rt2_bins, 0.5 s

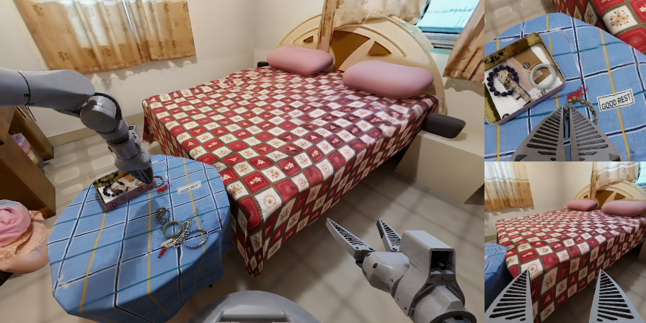R 338 -250 180, 93 2 -36, 0 -100 -4, 119. L 590 399 96, 27 6 -96, 22 -97 0, 7. Base. Camera 46 26 613, 79 1 -62, 1 -100 -1

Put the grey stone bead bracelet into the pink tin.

0 128 128 128 128 128 128 3 188 204 127 133 100 95 250 128 128 128
